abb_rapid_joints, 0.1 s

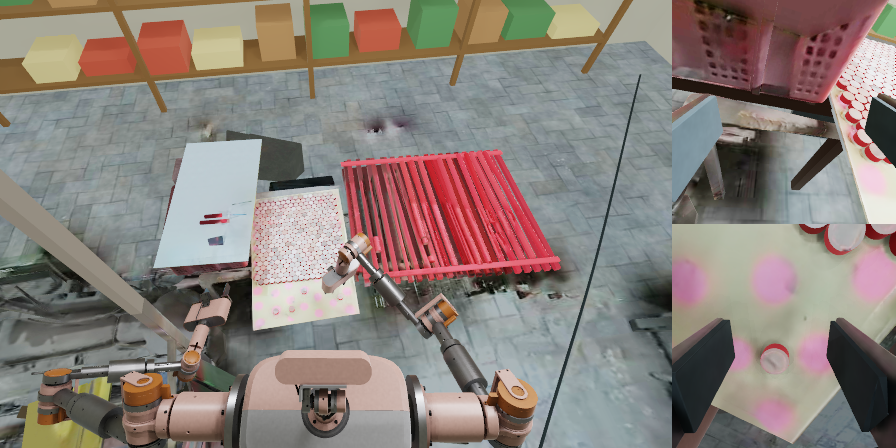R joints 151 -101 -132 -59 33 103 5, 488 -20 59, 10 9 -99, 64 -77 -1, 48. L joints 48 28 12 -122 40 69 -131, 454 418 99, 93 0 -37, 11 -95 27, 78. Camera -98 -21 1359, 56 0 -83, 0 -100 0
T_ROB_R: MoveAbsJ [150.8,-100.7,-131.6,-58.9,33.0,103.4,5.2], vmax, fine, tool0;
T_ROB_R: g_MoveTo 48.5;
T_ROB_L: MoveAbsJ [48.4,27.5,11.7,-121.8,39.9,69.0,-130.9], vmax, fine, tool0;
T_ROB_L: g_MoveTo 77.8;

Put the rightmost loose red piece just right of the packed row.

T_ROB_R: MoveAbsJ [149.1,-100.2,-132.4,-61.1,32.4,103.6,6.0], vmax, fine, tool0;
T_ROB_R: g_MoveTo 48.4;
T_ROB_L: MoveAbsJ [48.1,27.5,11.5,-121.9,39.6,68.9,-130.8], vmax, fine, tool0;
